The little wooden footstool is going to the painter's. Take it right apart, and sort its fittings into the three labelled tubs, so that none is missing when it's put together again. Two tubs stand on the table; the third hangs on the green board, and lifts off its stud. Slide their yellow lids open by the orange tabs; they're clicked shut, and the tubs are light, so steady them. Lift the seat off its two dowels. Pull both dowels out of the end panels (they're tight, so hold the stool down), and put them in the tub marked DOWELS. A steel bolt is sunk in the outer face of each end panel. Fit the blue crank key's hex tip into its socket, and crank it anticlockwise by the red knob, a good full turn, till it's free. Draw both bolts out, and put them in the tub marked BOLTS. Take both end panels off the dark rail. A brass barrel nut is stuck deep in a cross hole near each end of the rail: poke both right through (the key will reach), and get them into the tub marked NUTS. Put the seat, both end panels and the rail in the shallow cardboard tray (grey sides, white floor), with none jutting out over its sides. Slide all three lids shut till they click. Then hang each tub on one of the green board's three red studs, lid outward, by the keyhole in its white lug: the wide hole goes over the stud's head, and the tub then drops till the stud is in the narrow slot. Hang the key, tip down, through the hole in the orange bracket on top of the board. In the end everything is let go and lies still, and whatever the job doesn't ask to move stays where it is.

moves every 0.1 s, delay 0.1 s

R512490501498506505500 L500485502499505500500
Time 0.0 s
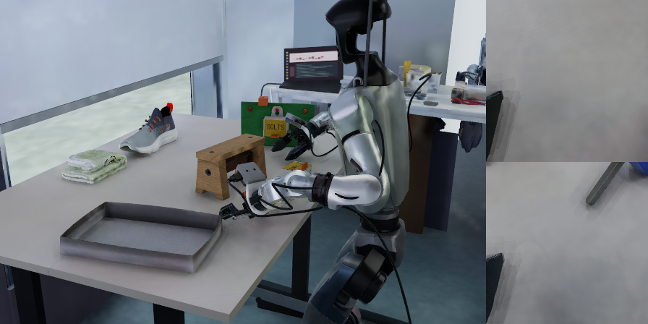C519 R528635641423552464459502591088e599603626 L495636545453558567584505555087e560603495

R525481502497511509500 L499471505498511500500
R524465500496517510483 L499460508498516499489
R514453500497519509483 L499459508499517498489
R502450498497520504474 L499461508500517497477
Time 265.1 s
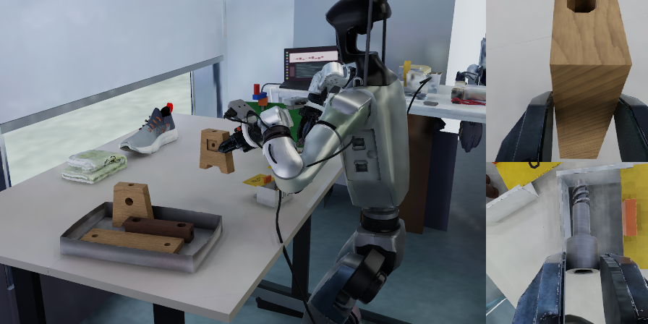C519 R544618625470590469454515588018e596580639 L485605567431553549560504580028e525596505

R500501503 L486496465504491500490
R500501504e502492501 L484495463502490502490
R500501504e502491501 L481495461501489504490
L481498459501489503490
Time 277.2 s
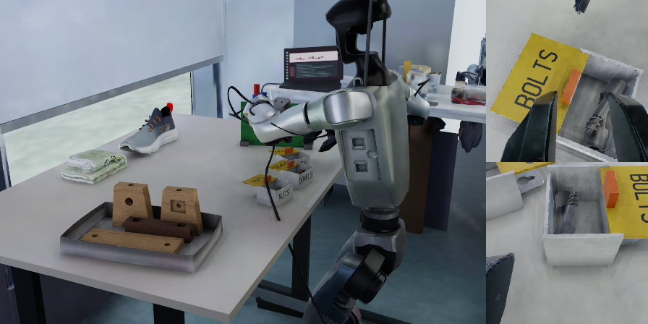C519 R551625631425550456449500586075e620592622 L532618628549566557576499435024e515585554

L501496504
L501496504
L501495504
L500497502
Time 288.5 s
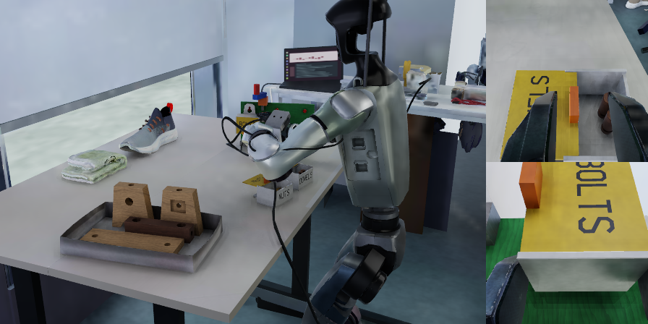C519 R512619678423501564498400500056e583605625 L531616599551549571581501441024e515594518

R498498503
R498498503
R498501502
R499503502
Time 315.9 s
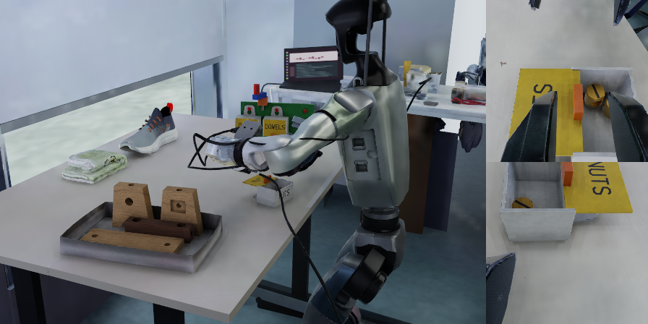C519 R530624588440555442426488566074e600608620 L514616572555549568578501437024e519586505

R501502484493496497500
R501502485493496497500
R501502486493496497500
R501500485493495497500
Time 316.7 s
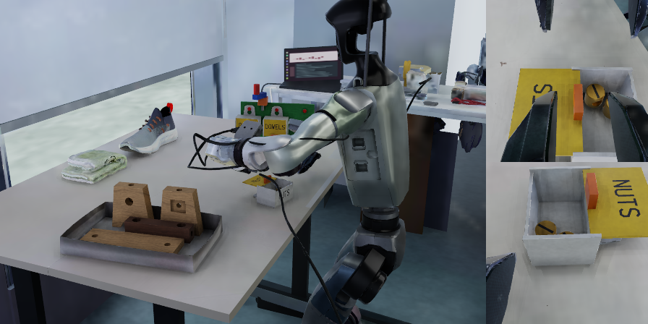C519 R529624582445551434422498563074e597610618 L514616572555549568578501437024e519586505

R502500494
R502500494
R502500495
R502500495
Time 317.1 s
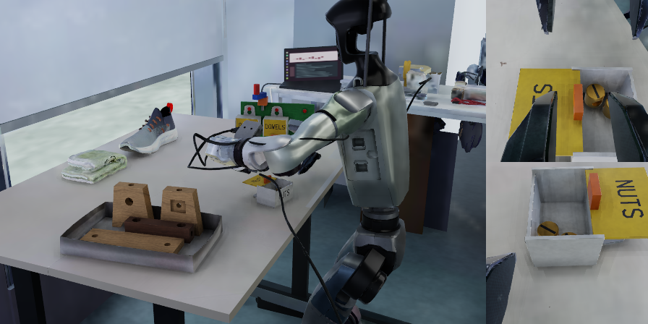C519 R529624581445551433422498563074e597610618 L514616572555549568578501437024e519586505

R501500497
R501500498
hold
hold
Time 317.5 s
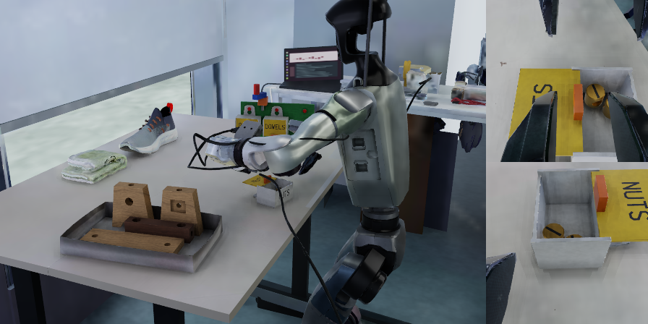C519 R530624580446550432421499562074e597610618 L514616572555549568578501437024e519586505

hold
R498508495 L506511508
R496515490500498500500 L512522516500499500500
R496515492 L511521514
R496517493 L507518506
R495518491501499501500 L502517501
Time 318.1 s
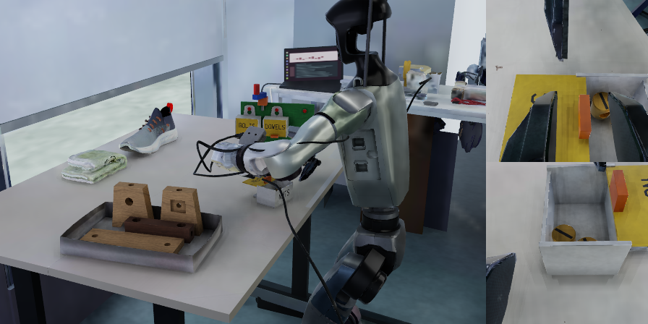C519 R529628577449549430420502560074e596611617 L516621576554548569578501438024e519589506

R491521488 L501513499
R489521486 L501508499
R492513492 L502504499
R497507497 L502503499
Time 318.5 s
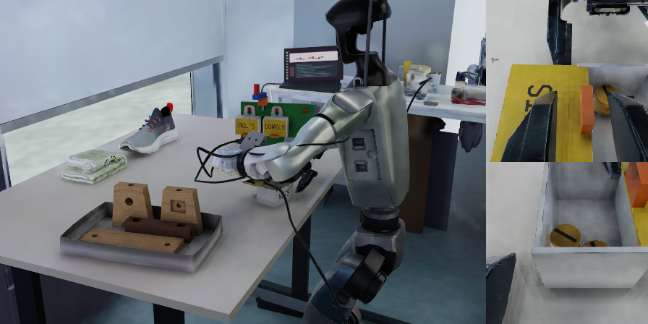C519 R527634572449549429419502559074e594613614 L516624576554549569578501438024e520591507

R499502500502500500460 L502502500
R499501501501500500460 L502502500
R499501501501500500460 L501502500
R500501501501500500460
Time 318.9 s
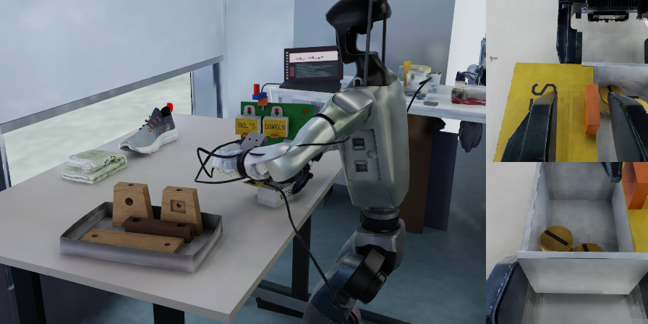C519 R526635572449549429419501559057e594613613 L516625576554549569578501438024e520591507

R500501501501500500460
R500501501501500500460
L507500495
L513500490
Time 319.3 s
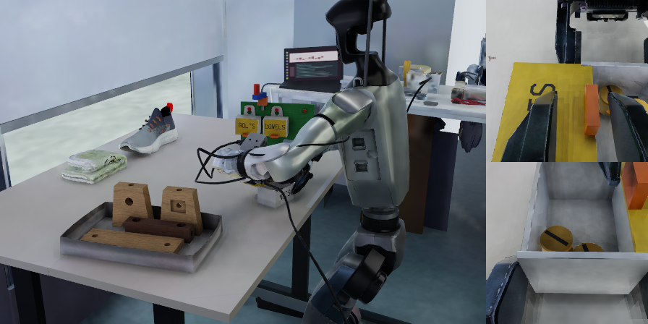C519 R526635572449549429419501559057e593613613 L517625576554549568578501438024e520591506

L517498487
L517496489
L511495494
L510495496
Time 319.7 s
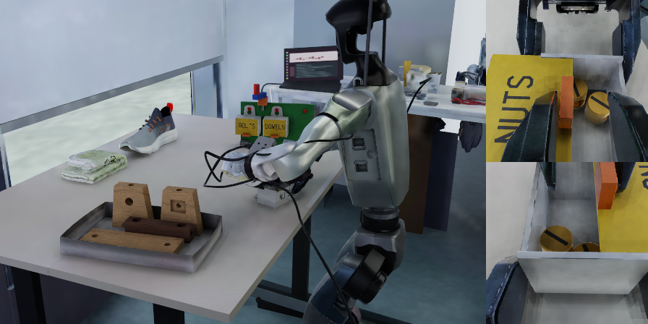C519 R526635572449549430419500559057e593613613 L522626571554550568578500438024e523589502

L510496495
L511497493
L507497496
L505496497
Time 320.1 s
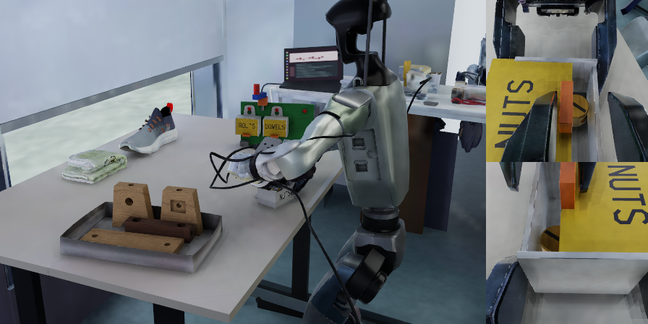C519 R526635572449549430419500559057e593613613 L526626569554550568578501438024e525587499

L505497497
L507497495
L507498496
L507498495
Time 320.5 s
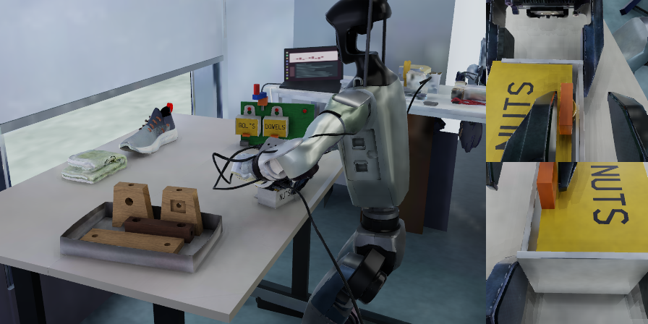C519 R526635572449549430419500559057e593613613 L528625567554550568578501438024e526586498

L505498497
L504498498
L502498499
hold
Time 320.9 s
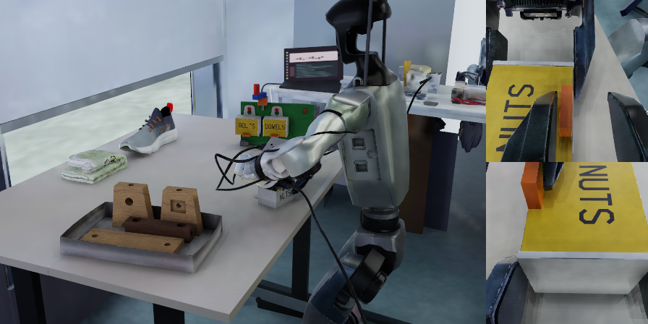C519 R526635572449549429419501559057e593613613 L529625566553549569578502438024e527585496

hold
hold
hold
hold
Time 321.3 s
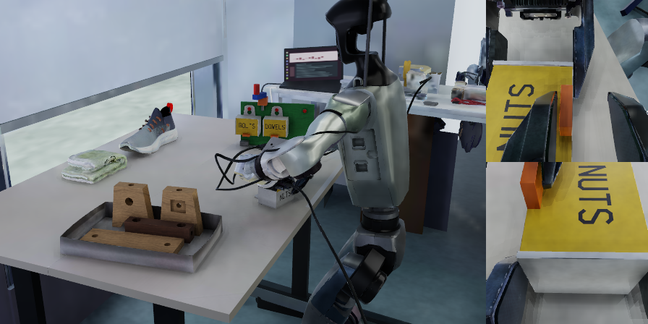C519 R526635572449549429419501559057e593613613 L529625566553549569578502438024e527584496

hold
L496498504
L490496508
L490489506
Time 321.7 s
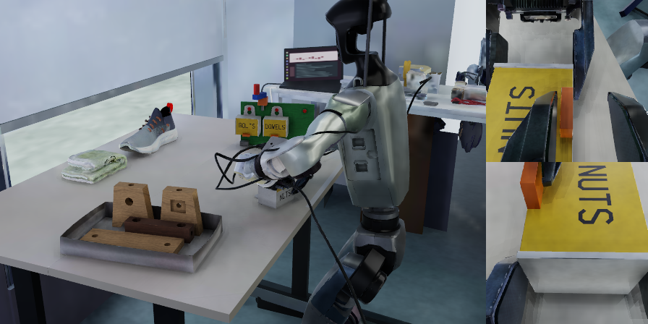C519 R526635572449549429419501559057e593613613 L528624567554549569578502438024e526584496

L492484500
R500494500 L493475494
R500488500 L492469493
R507484512502501502490 L488470495496500499500
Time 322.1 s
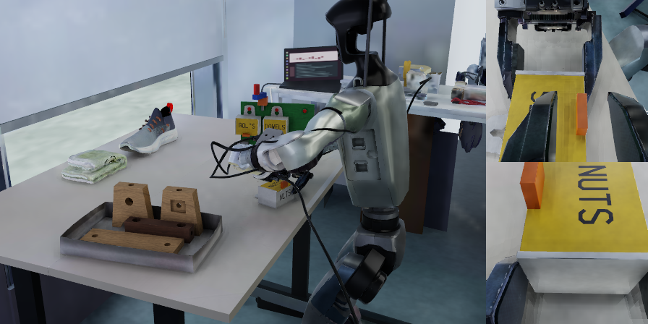C519 R526635572449550430419501559057e594613614 L525618566554550568578501438024e525581497

R513481523503502505490 L485473498492501498500
R516477529503502507490 L483476500488502497500
R510478518501500507490 L487486498490500497500
R509478519502500508490 L486488500490497498500
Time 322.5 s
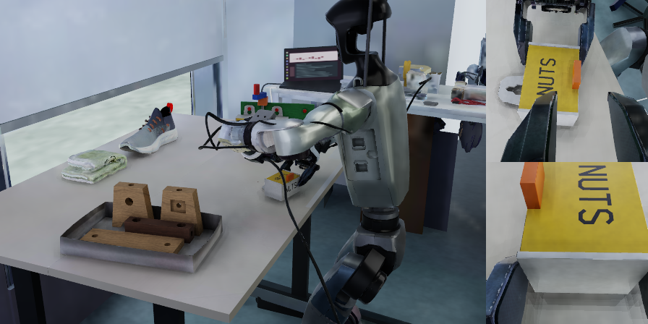C519 R531632582446555436422497563057e600610617 L521609565556555562576495435024e522575498

R512479523503501508490 L484487502489496498500
R515479530504503508490 L480482504487495499500
R508480519503501508490 L485490502489496498500
R508480521504501508490 L484494502489493500500
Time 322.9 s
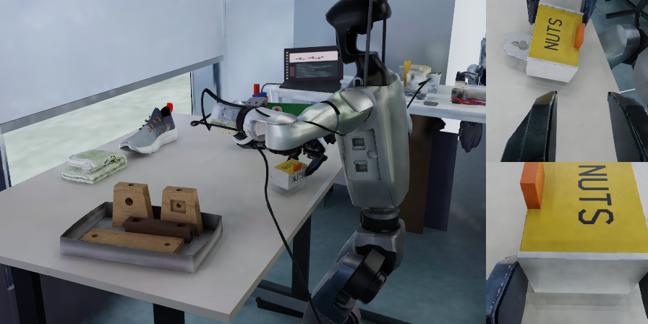C519 R537629591442556441425490565057e609605619 L516603567556561556577486438024e519573502

R511481526506502508490 L483494505490491501500
R515481533508504508490 L480490508489490502500
R508482522506502508490 L484494506492492501500
R508483524508503509490 L483497507493490502500
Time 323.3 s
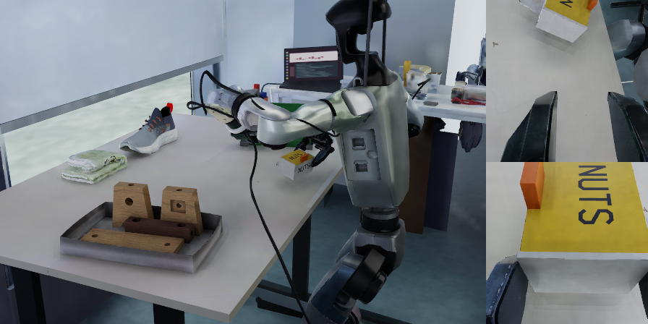C519 R542625601437558449428482568057e616600619 L512600569552568553581480445024e516571506

R510484528510504509490 L482498508493487503500e495490508
R513485533512505508490 L480496511493486504500e494488510
R511486537515507509490 L479500512494482504500
R511487539518509510490 L479502514495480504500
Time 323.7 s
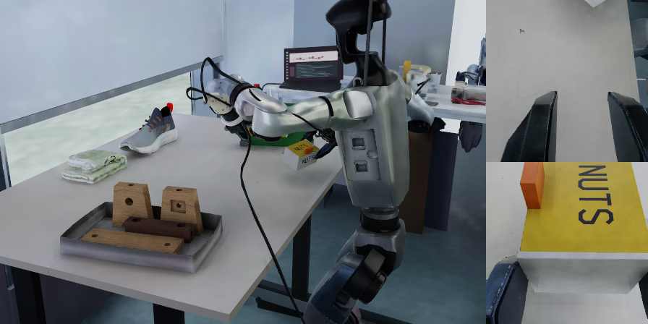C519 R546622611430559459435470569057e622596616 L506599571542574553589479458024e514569509

R510490538520510510490 L480504514497478505500
R508492535521510509490 L481504514499478506500
R507495530521510508490 L482505512502478507500
R506498528522510508490 L483506510504479507500
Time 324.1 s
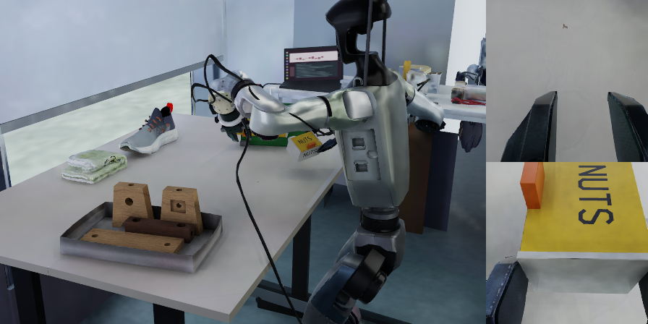C519 R549620622422559479445452569057e627594611 L500601575526578557596482480024e513568511

R505499526522510508490 L484506506506480508500
R505500524522510507490 L484505504508480508500
R505500523521510507490 L486504499509480509500
R505501521520510506490 L486503496511481509500
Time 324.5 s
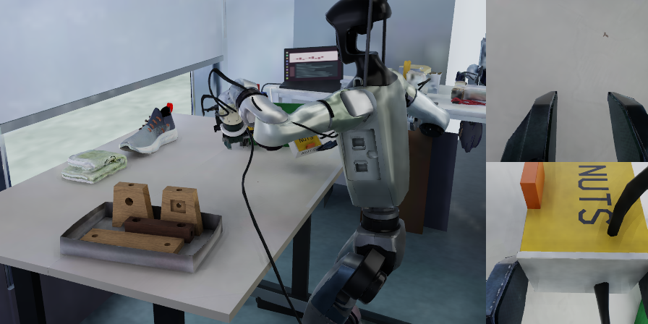C519 R552621633416553508461430560057e628596604 L495607576503576565599490507024e515573506

R506501522520510506490 L487501491513482510500
R506501522520510506490 L486499488514482511500
R506501524520509506490 L487496480515484512500
R506500524520509506490 L488492474515485513500
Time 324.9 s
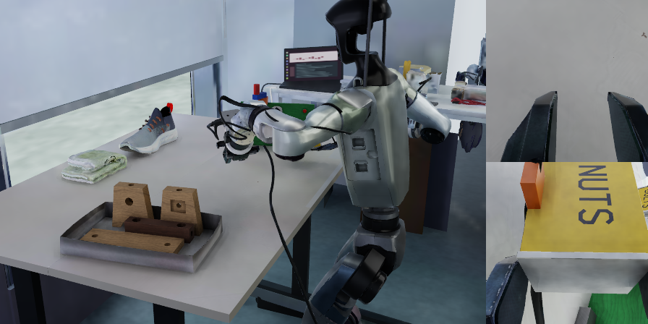C519 R553621641415544529473417548057e628599599 L492613570485571569596494527024e523575498

R504499516514505504490 L489486484512490512500
R504498514512505504490 L487474490513494514500
R503496516512505504490 L487476481512494513500
R504496520513506505490 L488486465508492512500
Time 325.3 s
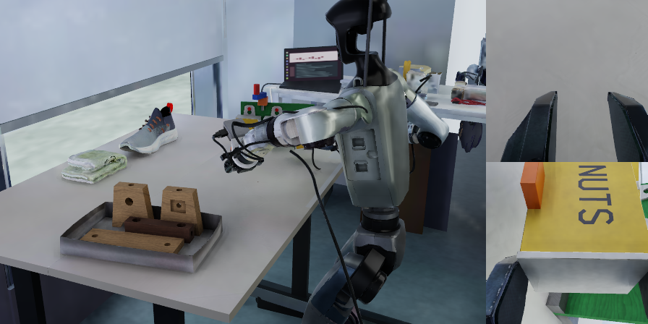C519 R555622649417532545482407532057e626602597 L492615558468560573590494543024e534569490

R504495526516507505490 L487482479504496513500
R504495529517508506490 L492490490499499508500
R503496522513506504490 L495496498498501504500
R502497519510505503490 L497500497
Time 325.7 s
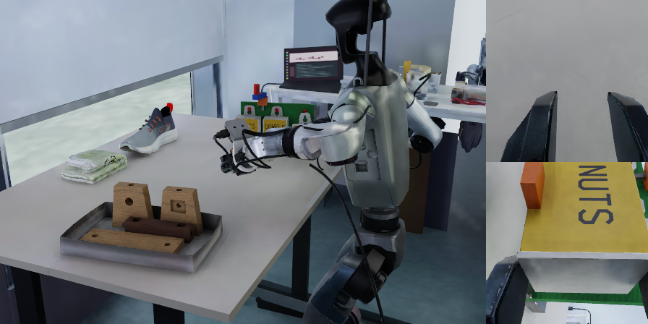C519 R555621658420517557490402516057e622605598 L489610552460552575588500548024e543574486

R501496518509504503490 L497501497
R500495517509504503490 L496501496
R501495514508504503490 L497501497
R500495512506503502490 L498500498
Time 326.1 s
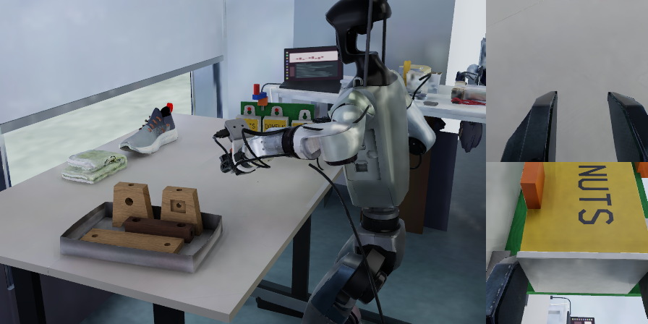C519 R555620664422509562494400507057e619607601 L489611552459552575588501547024e543574486

R500496510505502502490
R501497508504501501490
R502496508
R502496508
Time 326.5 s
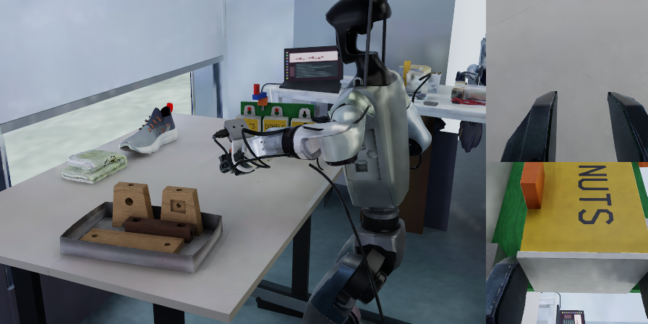C519 R555620667424505565495400502057e617608602 L489611551459552575588502547024e543574486

R502495507
R501495504
R501494502
R500494501
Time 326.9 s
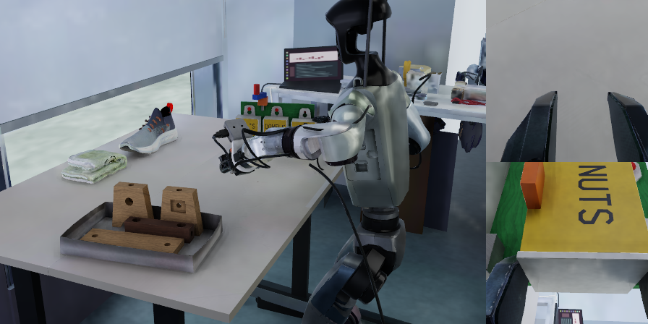C519 R556621670424506565494400501057e617608604 L489611551459552574588502548024e543574486

R500494500
R500494500
R500494500
R500495500
R500496500
R500498500
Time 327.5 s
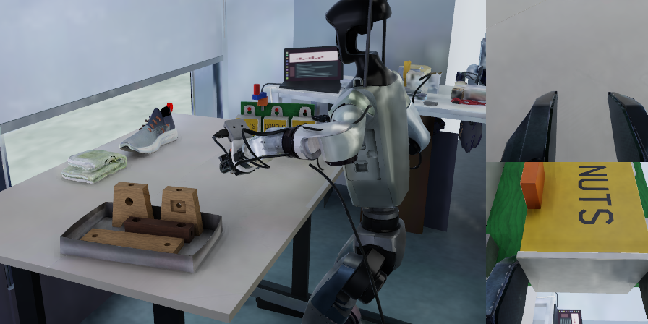C519 R556619670424504565495400501057e617608604 L489611551459552574588502548024e543574486

hold
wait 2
R500499501
R500498502
R499498503499500499490
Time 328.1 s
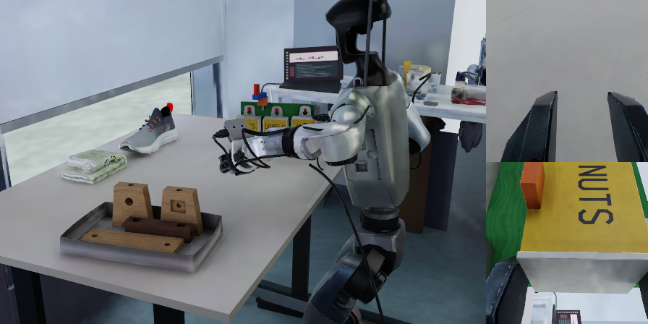C519 R556619670424503565496400500057e617608605 L489611551459552574588502548024e543574486

R499498503
R498498503
R498498503
R499501503
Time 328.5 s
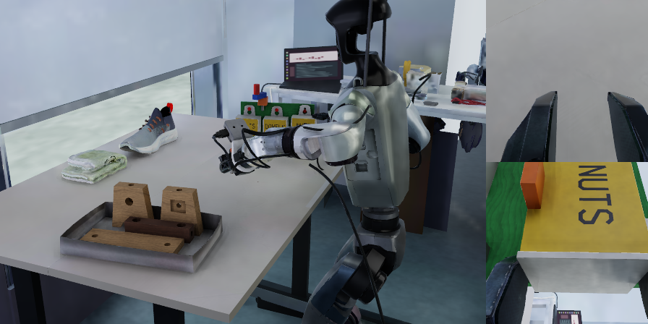C519 R555618671424505565495400501057e617607605 L489611551459552574588502548024e543574486

R500503503
R502503503
R503502501
R503500501
